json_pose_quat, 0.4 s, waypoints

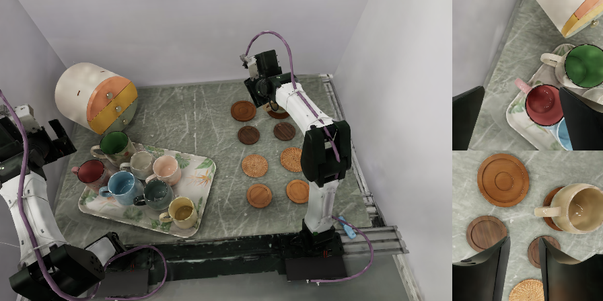R 501 -196 171, 66 11 -74, 39 -90 21, 34. L 283 455 258, 75 30 -59, 37 -93 0, 91. Camera -140 -40 909, 50 -2 -87, -7 -100 -2
{"right": {"position": [0.501, -0.196, 0.171], "rotation": [0.027, 0.906, 0.224, 0.358], "gripper": 0.034}, "left": {"position": [0.283, 0.455, 0.258], "rotation": [0.086, -0.876, -0.165, -0.445], "gripper": 0.091}}

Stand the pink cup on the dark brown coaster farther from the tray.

{"right": {"position": [0.418, -0.046, 0.172], "rotation": [-0.027, 0.893, 0.295, 0.340]}}
